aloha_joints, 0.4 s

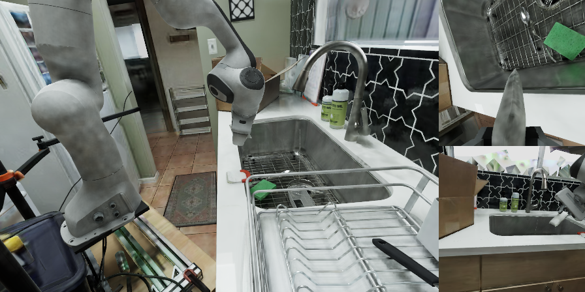R joints -27 14 7 -139 73 139 18, 481 -102 368, 39 55 -74, -70 -34 -63, 20. Camera -111 -625 677, 60 67 -44, 70 -71 -12
[-0.480, 0.249, 0.122, -2.418, 1.274, 2.422, 0.318, 0.25]

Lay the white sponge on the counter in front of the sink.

[-0.483, 0.280, 0.172, -2.433, 1.358, 2.342, 0.015, 0.19]
